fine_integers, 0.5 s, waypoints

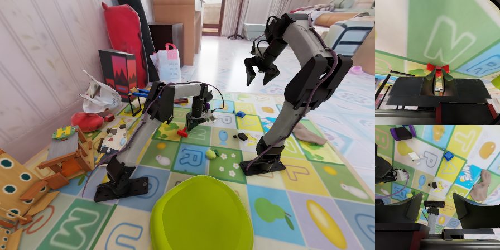R 278 -347 294, 45 3 -89, 1 -100 -3, 87. L 287 -17 36, -3 5 -100, -99 -10 3, 14. Camera -300 100 550, 76 -14 -63, -17 -98 0
27840,-34722,29441,-30233,-88,-7246,8658,28726,-1750,3587,-23223,20958,871,1361

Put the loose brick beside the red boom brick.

27846,-34713,29456,-30228,-93,-7252,8674,28331,-1738,1835,-23199,21086,344,906
